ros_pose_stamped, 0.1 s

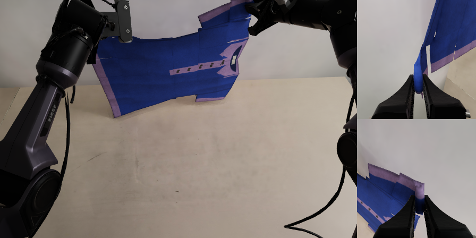R 597 -192 400, 81 48 -32, 58 -72 38, 11. L 537 222 393, 82 27 -50, -52 1 -85, 12. Camera 9 28 704, 60 -3 -80, -5 -100 0
right_pose: {position: {x: 0.5972, y: -0.1917, z: 0.3997}, orientation: {x: -0.724, y: -0.372, z: -0.580, w: 0.035}}
right_gripper: {position: 0.0114}
left_pose: {position: {x: 0.5370, y: 0.2221, z: 0.3932}, orientation: {x: -0.655, y: 0.566, z: -0.260, w: 0.427}}
left_gripper: {position: 0.0115}

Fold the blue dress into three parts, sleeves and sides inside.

right_pose: {position: {x: 0.6008, y: -0.1955, z: 0.3976}, orientation: {x: -0.726, y: -0.365, z: -0.582, w: 0.032}}
right_gripper: {position: 0.0000}
left_pose: {position: {x: 0.5364, y: 0.2258, z: 0.4038}, orientation: {x: -0.652, y: 0.561, z: -0.271, w: 0.432}}
left_gripper: {position: 0.0000}
